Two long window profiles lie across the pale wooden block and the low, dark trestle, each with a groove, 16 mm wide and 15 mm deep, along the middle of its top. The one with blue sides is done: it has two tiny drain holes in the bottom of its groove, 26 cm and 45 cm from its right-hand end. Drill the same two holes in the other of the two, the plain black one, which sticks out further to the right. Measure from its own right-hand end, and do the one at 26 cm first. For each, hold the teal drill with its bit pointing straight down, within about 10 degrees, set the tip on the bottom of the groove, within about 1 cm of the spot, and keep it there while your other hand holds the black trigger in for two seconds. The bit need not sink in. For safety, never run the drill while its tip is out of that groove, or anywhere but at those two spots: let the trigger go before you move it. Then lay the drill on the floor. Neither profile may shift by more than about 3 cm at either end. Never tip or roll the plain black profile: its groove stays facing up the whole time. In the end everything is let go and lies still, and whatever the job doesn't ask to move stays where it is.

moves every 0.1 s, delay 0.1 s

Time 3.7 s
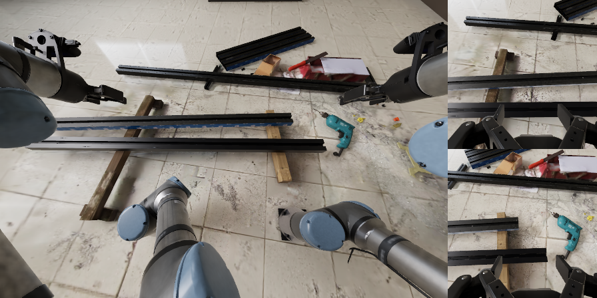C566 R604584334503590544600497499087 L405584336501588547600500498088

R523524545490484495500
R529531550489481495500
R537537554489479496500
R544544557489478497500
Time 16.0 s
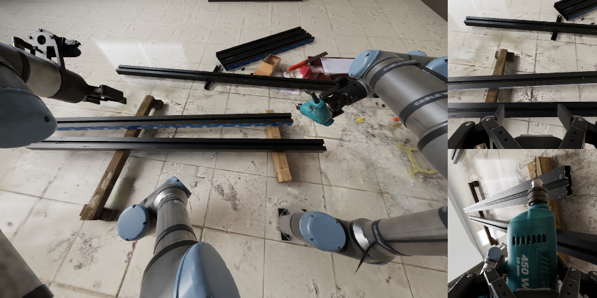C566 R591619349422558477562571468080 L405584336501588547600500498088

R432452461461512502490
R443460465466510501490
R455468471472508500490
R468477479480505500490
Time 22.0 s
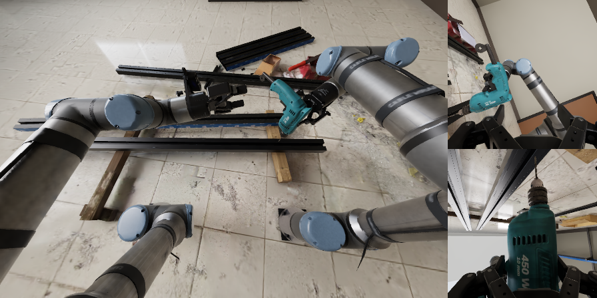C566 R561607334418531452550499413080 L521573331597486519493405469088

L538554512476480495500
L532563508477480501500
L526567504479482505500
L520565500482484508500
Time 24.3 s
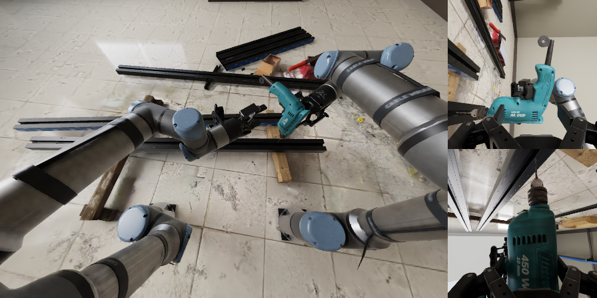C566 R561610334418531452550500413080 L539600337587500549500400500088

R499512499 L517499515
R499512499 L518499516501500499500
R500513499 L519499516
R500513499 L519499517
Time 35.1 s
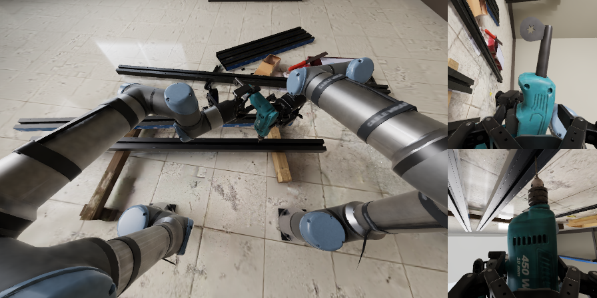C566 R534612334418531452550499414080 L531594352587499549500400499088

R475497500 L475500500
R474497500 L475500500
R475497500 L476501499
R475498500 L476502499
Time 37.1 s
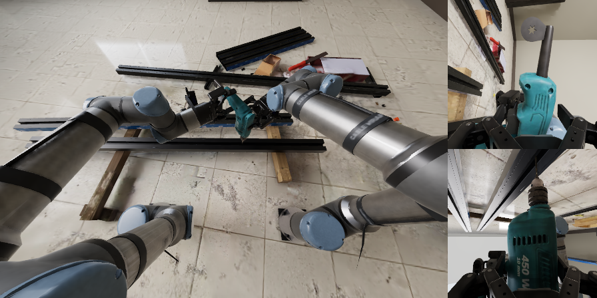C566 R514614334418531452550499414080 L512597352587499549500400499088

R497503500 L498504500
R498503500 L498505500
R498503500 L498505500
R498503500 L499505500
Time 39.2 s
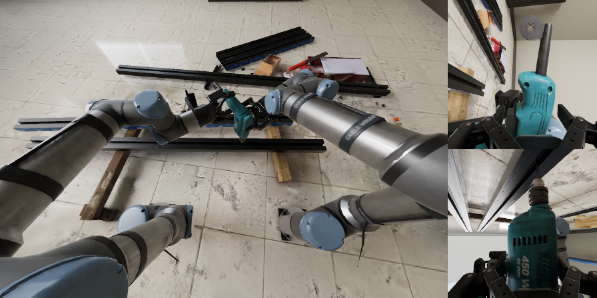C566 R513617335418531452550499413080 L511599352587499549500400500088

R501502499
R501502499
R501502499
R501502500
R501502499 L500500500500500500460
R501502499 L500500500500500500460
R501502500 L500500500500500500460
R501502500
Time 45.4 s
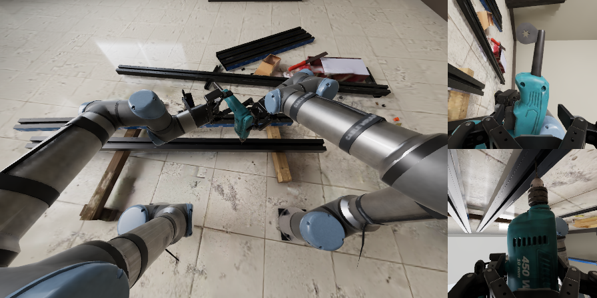C566 R513616334418531452550498414080 L507597350587499549500400499088

R499484501 L482492489
R499485501 L483492489
R500487501 L487494492
R500485500 L487492492
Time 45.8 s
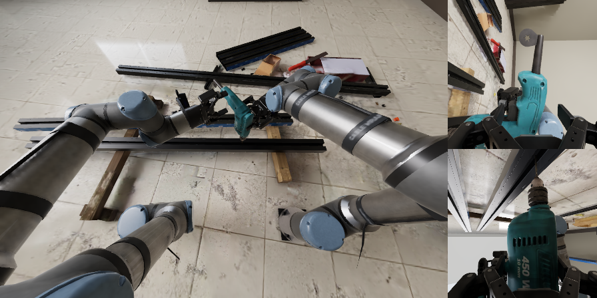C566 R513613334418531452550499414080 L503595348587499549500400499088

R500483500 L488489492
R500480500 L487486492
R499478501 L487483492
R499476501 L487482492
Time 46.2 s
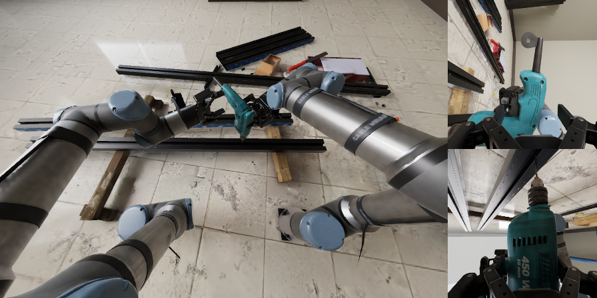C566 R513610334418531452550498414080 L500593346587499549500400500088

R499476501 L486480492
R500479501 L489484493
R500484500 L492488495
R500489500 L495493497
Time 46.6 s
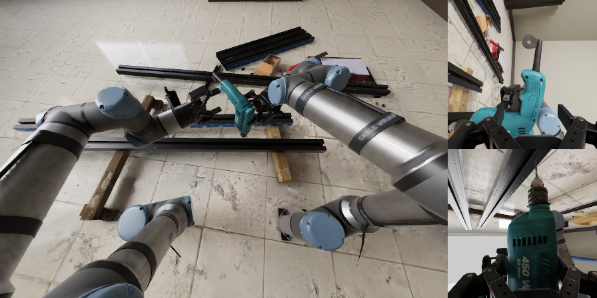C566 R513606334418531452550498414080 L497589344587499549500400500088

R500492500 L497496498
R499494501 L499498499
R499495501
R499496501
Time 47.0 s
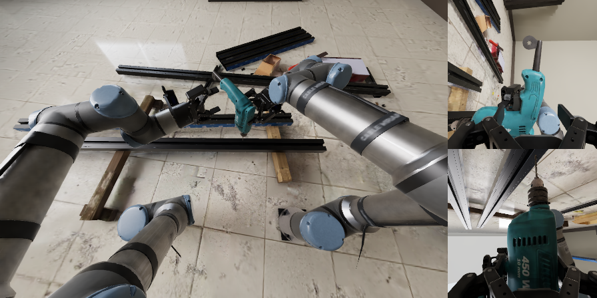C566 R513604334418531452550499414080 L496588344587499549500400500088

R500497500
hold
hold
hold
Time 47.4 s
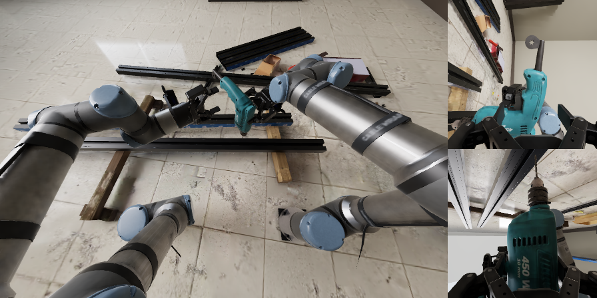C566 R513604334418531452550499413080 L496588344587499549500400499088

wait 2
R502501501502500500490
R509502503506500501490
R520503507512500503490
R534505510520500505490
R547506513527499506490
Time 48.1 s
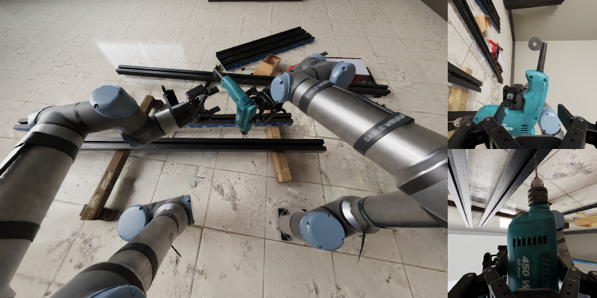C566 R516604336417533454550506414080 L496587344587499549500400499088

R559507515534498507490
R569508516539497507490
R576509515543496506490
R580510513545496505490
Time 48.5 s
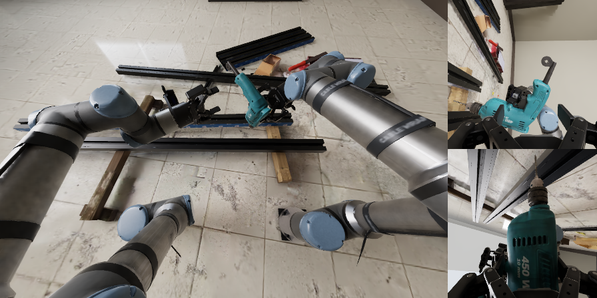C566 R530605339416539463550533420080 L497588344587499549500400499088

R581510511546495504490
R579510508544494502490
R574509505541494500490
R566508503536494499490
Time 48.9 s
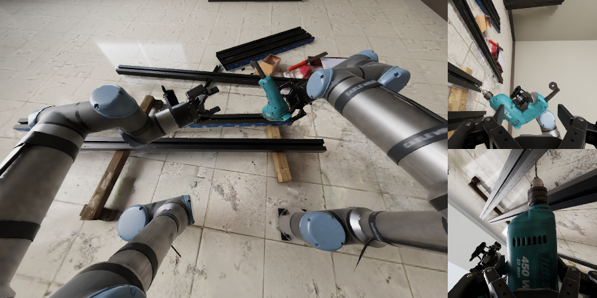C566 R549607342415548477551562440080 L496588344587499549500400499088

R555507501530495498490
R541506500522496498490
R527504499514498498490
R516503499508499499490
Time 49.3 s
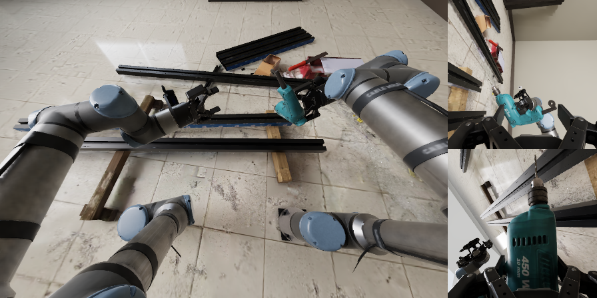C566 R561608343417553485554573459080 L496588344587499549500400499088

R508502499504499499490
R504502499
R502502499
R501502500
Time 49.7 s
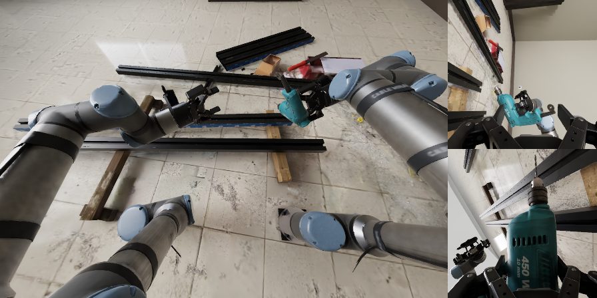C566 R563608342417554487555574462080 L496588344587499549500400499088

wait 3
R502502501501500500490
R507505505503499500490
R516510512508498498490
R527516519513496497490
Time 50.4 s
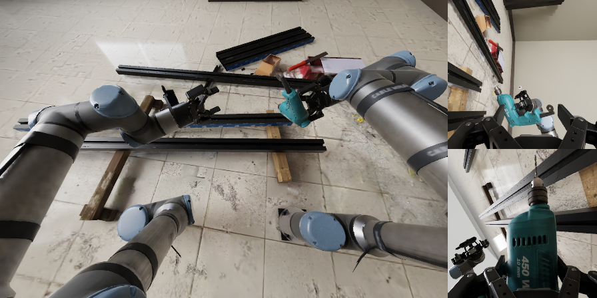C566 R564610343418555487556575463080 L496588344587499549500400499088

R540522527518495495490
R553528534523493493490
R566535539527491491490
R579541543531488489490
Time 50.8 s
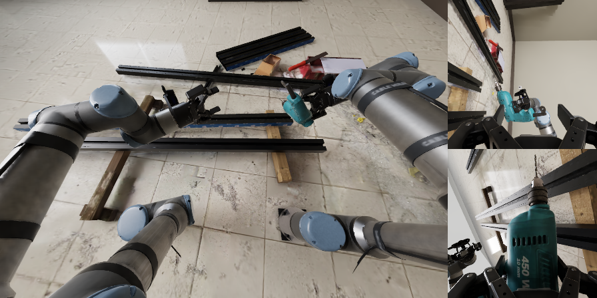C566 R574615349421560492560577478080 L497588344587499549500400499088

R591546545533486486490
R603551544535484484490
R613555542535482481490
R590543531527486485490
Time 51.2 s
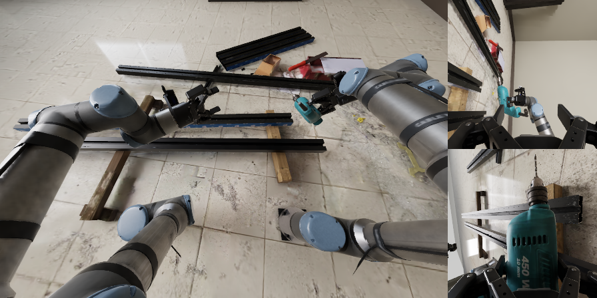C566 R596627360428570502570571506080 L497588344587499549500400499088

R596545528526485484490
R603548524525484482490
R617553521526482479490
R595543515521485483490
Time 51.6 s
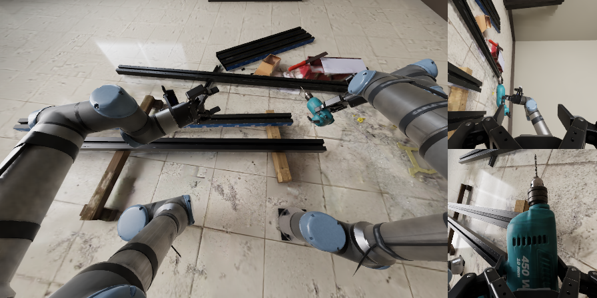C566 R620639366438578509576557530080 L497588344587499549500400499088

R602545510520484481490
R606547505519483480490
R615550500519481478490
R620553495518480477490
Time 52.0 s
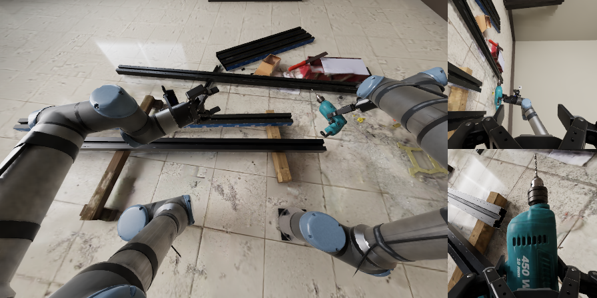C566 R645650369450585516578538549080 L497588344587499549500400499088

R593540495513484482490
R590539491511485483490
R584536488509486484490
R583535486508486484490
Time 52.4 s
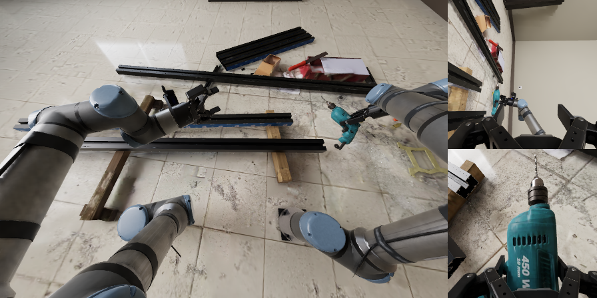C566 R669661367461590519575519563080 L497588344587499549500400499088

R577533484507487485490
R566527485505489487490
R549520489504491490490
R532512493502494493490
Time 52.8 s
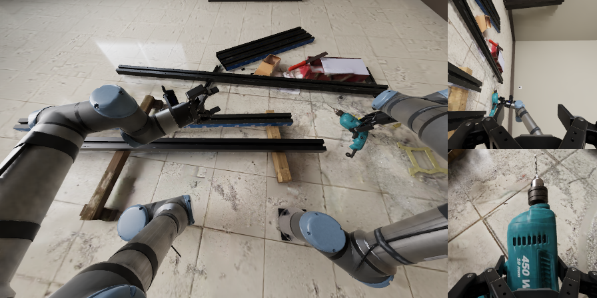C566 R686668363470593520569507572080 L497588344587499549500400499088

R519507496502497496490
R510503499
R505501500
R503500501
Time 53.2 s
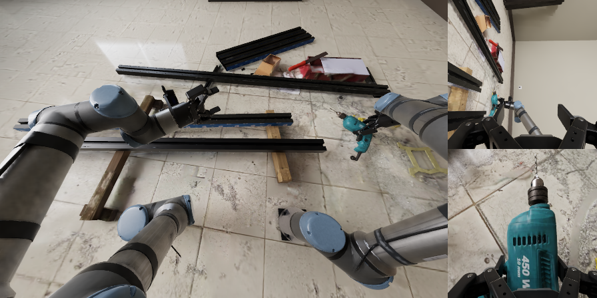C566 R691670362472594521568504574080 L497588344587499549500400499088

hold
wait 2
R500504500
R500507500
R500511500
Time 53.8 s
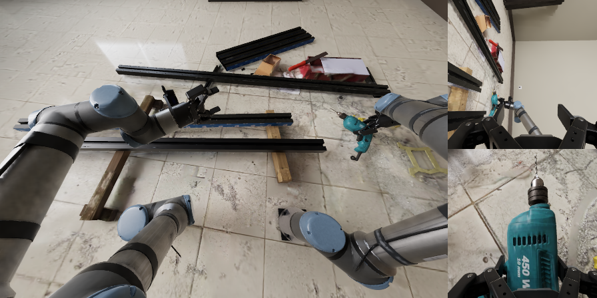C566 R691671362472594522568503574080 L497588344587499549500400499088

R499513499
R499514499
R499513499
R499512499
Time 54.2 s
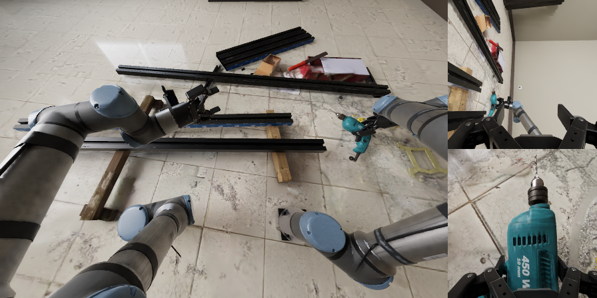C566 R691673362472594522568503574080 L497588344587499549500400499088

R499511499
R499511499
R499510499
R499509499
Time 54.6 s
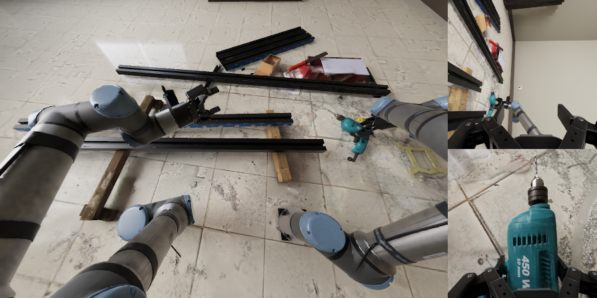C566 R691676362472594522568503574080 L497588344587499549500400499088

R499508499
R499507499
R499506499
R499506498
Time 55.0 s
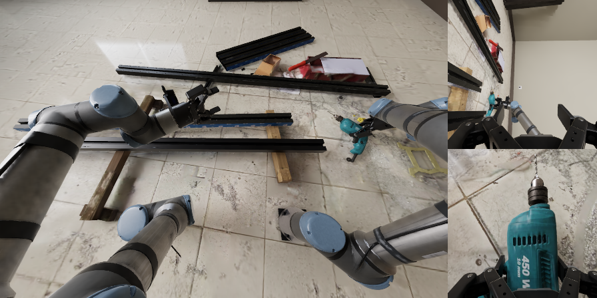C566 R691678362472594522568503574080 L497588344587499549500400499088

R499506498
R499505499
R499505499
R499505499
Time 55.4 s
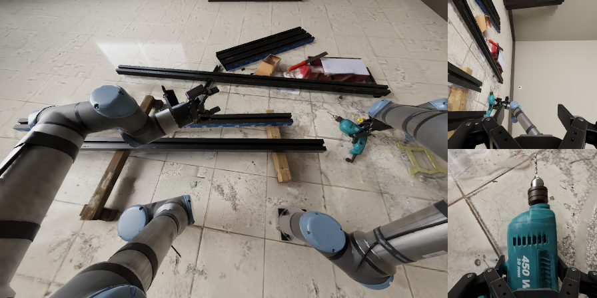C566 R692679362472594522568503574080 L497588344587499549500400499088

R499505499
R499505499
R499505499
R499504499
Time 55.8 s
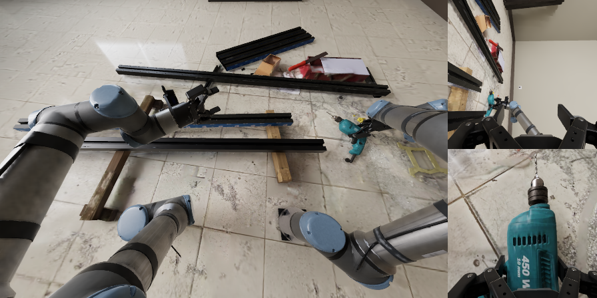C566 R692680362472594522568503574080 L497588344587499549500400499088

R499504499
R499504499499500500514
R499503499499500500508
R499503499499500500508
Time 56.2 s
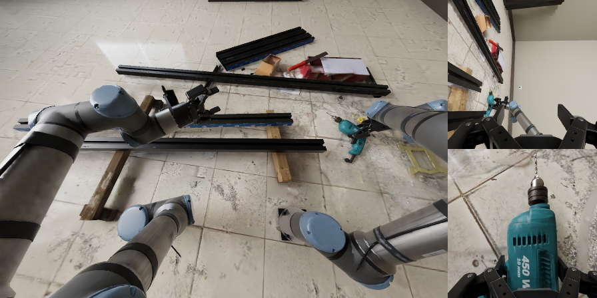C566 R692680362473594521568503574080 L497588344587499549500400499088

R499502499499500500508
R498501499500500500506
R498501499
R498501500
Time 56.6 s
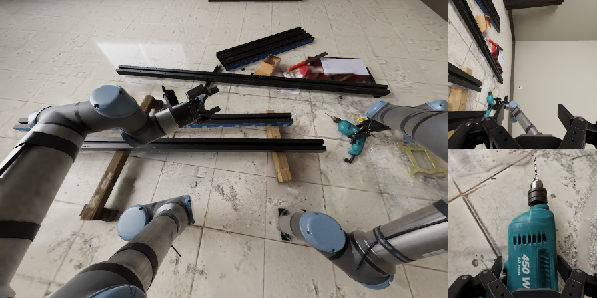C566 R692681362473594521568503573087 L497588344587499549500400499088

hold
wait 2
R502494499
R504488497
R506483496
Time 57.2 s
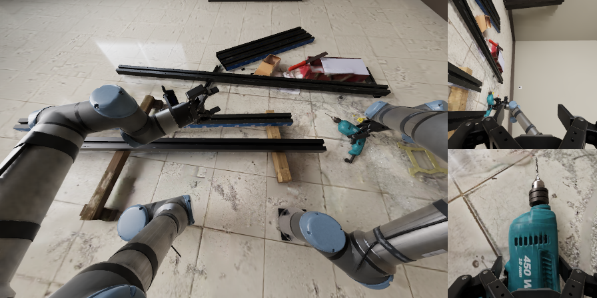C566 R691681362472594521568503574087 L497588344587499549500400499088

R507479495
R509476495
R509476495
R509475495
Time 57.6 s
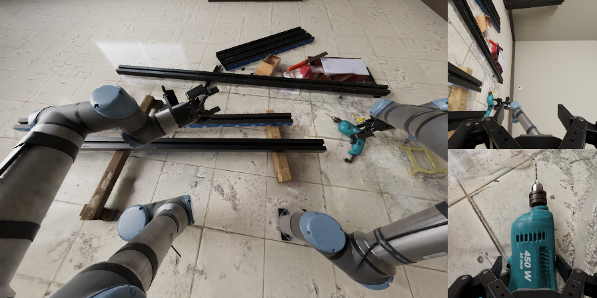C566 R692676361472594521568503574087 L497588344587499549500400499088

R509475495
R509475495
R509475495
R509475495
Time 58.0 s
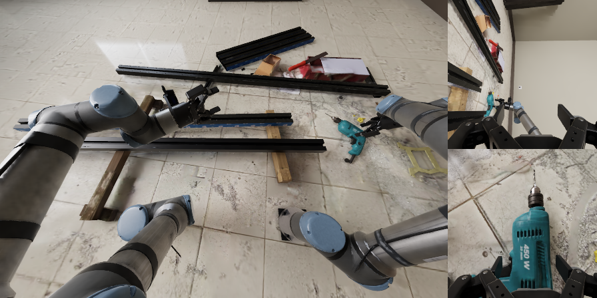C566 R694670360472594521568503574087 L497588344587499549500400499088

R509475495
R509475495
R508479495
R506485496
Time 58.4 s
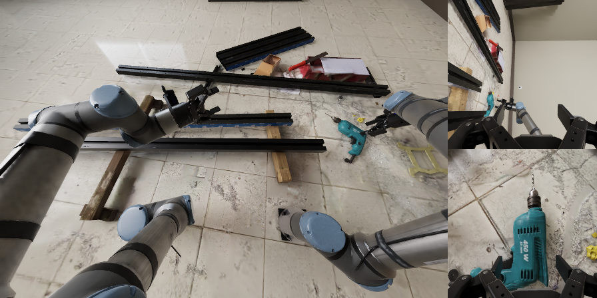C566 R696665358472594521568503574087 L497588344587499549500400499088

R504490498
R503494499
R502496499
R502497500
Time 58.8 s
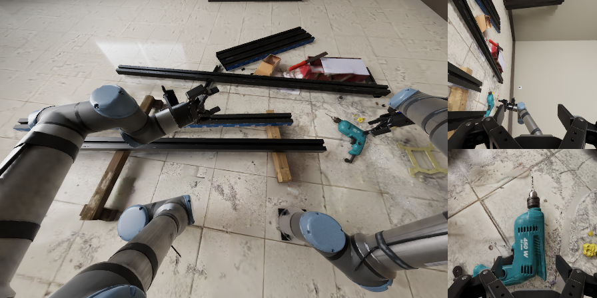C566 R696663358472594521568503574087 L497588344587499549500400499088

R502498500
R502498500
hold
hold
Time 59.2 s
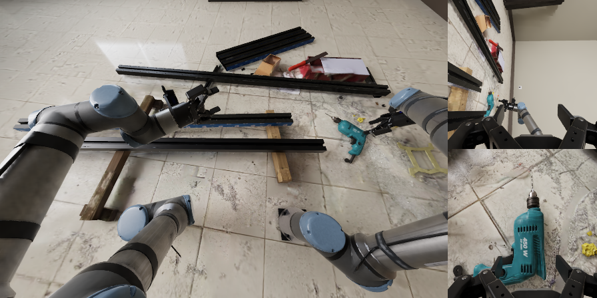C566 R697662358473594521568503574087 L497588344587499549500400499088

hold
hold
hold
hold
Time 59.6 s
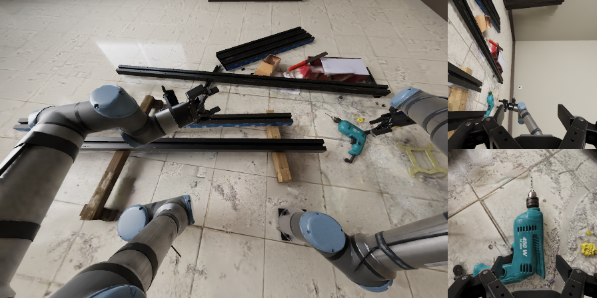C566 R697662358473594521568503574087 L497588344587499549500400499088

hold
hold
hold
hold
